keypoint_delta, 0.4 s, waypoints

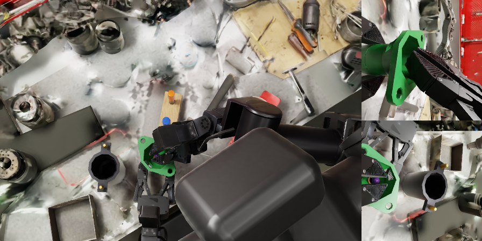R -61 1075 149, -59 79 -18, -30 0 95, 11. L -62 1153 150, 6 26 96, 100 0 -6, 50. Camera 1203, 0 98 22, 100 0 0

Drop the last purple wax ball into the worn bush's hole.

R500510500497500510503500490 L500499500458502502543502497
